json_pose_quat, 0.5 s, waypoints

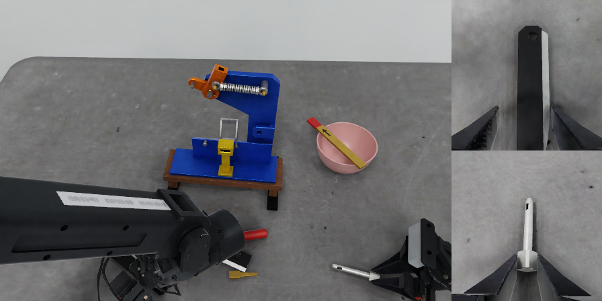R 235 -257 14, 22 67 -71, 95 -32 -1, 16. L 239 123 16, 28 42 -86, 81 -58 -1, 45. Camera -39 -9 618, 67 0 -74, 0 -100 0
{"right": {"position": [0.235, -0.257, 0.014], "rotation": [0.224, -0.751, -0.541, -0.305], "gripper": 0.016}, "left": {"position": [0.239, 0.123, 0.016], "rotation": [0.124, -0.859, -0.441, -0.228], "gripper": 0.045}}

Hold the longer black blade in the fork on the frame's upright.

{"right": {"position": [0.236, -0.257, 0.015], "rotation": [0.221, -0.753, -0.540, -0.305], "gripper": 0.000}, "left": {"position": [0.247, 0.121, 0.010], "rotation": [0.109, -0.860, -0.440, -0.233]}}
